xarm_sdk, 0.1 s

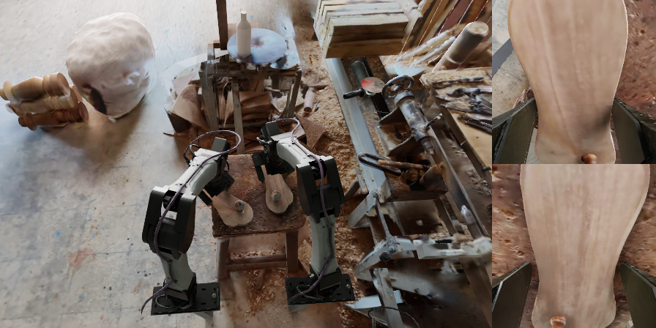R 410 -109 19, 22 6 -97, 21 -98 -1, 87. L 323 107 60, 17 16 -97, 67 -74 -1, 74. Camera -118 26 952, 54 -3 -84, -6 -100 0
right.set_servo_cartesian([410.1, -109.1, 18.8, -179.5, -13.2, 11.8])
right.set_gripper_position(850)
left.set_servo_cartesian([323.3, 106.6, 60.1, -179.6, -13.6, 41.8])
left.set_gripper_position(722)

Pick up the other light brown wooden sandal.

right.set_servo_cartesian([410.1, -109.3, 18.8, -179.4, -13.2, 11.8])
right.set_gripper_position(452)
left.set_servo_cartesian([323.3, 106.5, 60.1, -179.5, -13.6, 41.7])
left.set_gripper_position(324)
